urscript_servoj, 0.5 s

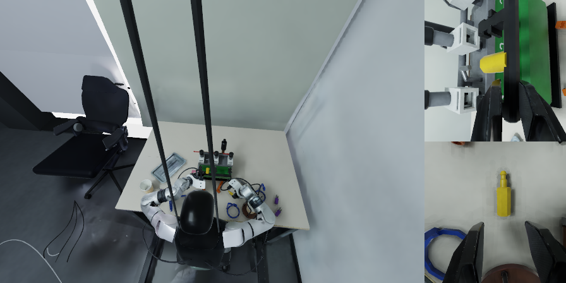R joints -47 -66 30 -17 43 77 35, 264 -178 49, 20 25 -95, 76 -65 -1, 37. L joints -55 60 -40 -41 3 45 -32, 320 30 175, 70 -56 -45, -54 -1 -84, 14. Camera -124 -46 1026, 63 4 -77, 9 -100 2
servoj([-0.8220, -1.1602, 0.5302, -0.2983, 0.7495, 1.3363, 0.6103]) # right
rq_move(142) # right
servoj([-0.9670, 1.0479, -0.7062, -0.7151, 0.0509, 0.7865, -0.5504]) # left
rq_move(212) # left

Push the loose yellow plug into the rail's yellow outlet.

servoj([-0.8284, -1.1568, 0.5202, -0.2986, 0.7607, 1.3330, 0.5918]) # right
rq_move(255) # left
